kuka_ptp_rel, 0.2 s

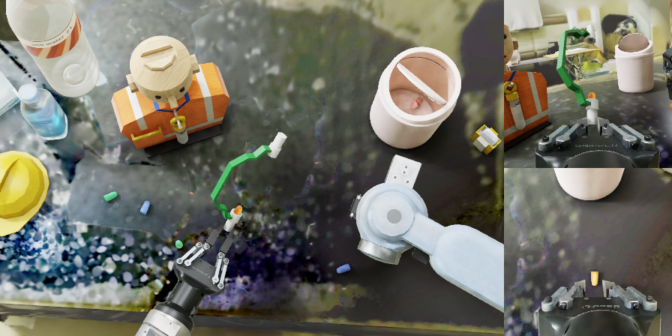R joints -33 41 -21 110 124 -9 85, 408 -250 44, 22 -13 -97, -54 -84 -1, 26. L joints 67 -54 11 -100 -14 -9 -4, 428 5 87, 76 -62 -20, -65 -75 -14, 15. Camera 160 19 1231, 30 -6 -95, -19 -98 0

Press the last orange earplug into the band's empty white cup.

R: PTP_REL {A1 1.56, A2 -0.54, A3 -3.07, A4 -1.04, A5 -0.09, A6 1.18, A7 -1.97}
R: GRIP(21.0)
L: GRIP(0.0)
